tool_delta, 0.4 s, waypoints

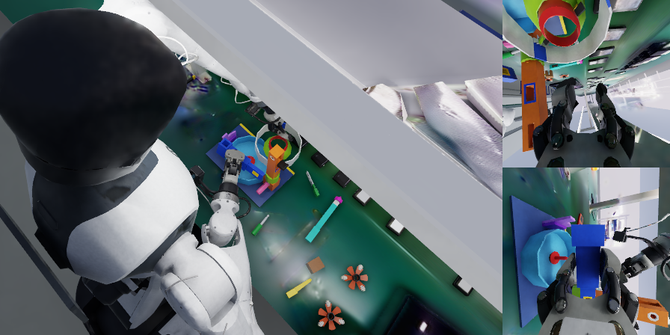R -55 981 403, 9 22 97, 24 -95 20, 43. L 124 924 460, 52 80 -29, 69 -19 70, 34. Camera 1131, 0 94 35, 100 0 0

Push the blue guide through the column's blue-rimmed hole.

R499535536480489482457 L500500500500500500499
